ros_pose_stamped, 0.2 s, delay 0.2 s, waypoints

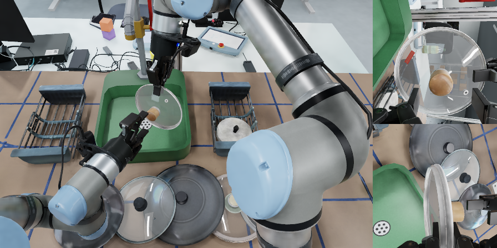R 522 51 352, -34 15 -93, -84 40 37, 16. L 437 91 304, 88 -44 -17, 15 -7 99, 64. Camera -11 -5 869, 62 -4 -79, -2 -100 3
right_pose: {position: {x: 0.5222, y: 0.0513, z: 0.3523}, orientation: {x: 0.525, y: -0.830, z: -0.158, w: 0.104}}
right_gripper: {position: 0.0164}
left_pose: {position: {x: 0.4367, y: 0.0914, z: 0.3041}, orientation: {x: 0.648, y: 0.405, z: 0.340, w: 0.548}}
left_gripper: {position: 0.0645}

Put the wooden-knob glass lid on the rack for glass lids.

right_pose: {position: {x: 0.5223, y: 0.0512, z: 0.3521}, orientation: {x: 0.523, y: -0.831, z: -0.160, w: 0.104}}
right_gripper: {position: 0.0000}
left_pose: {position: {x: 0.4797, y: 0.0713, z: 0.2956}, orientation: {x: 0.647, y: 0.401, z: 0.338, w: 0.554}}
left_gripper: {position: 0.0244}
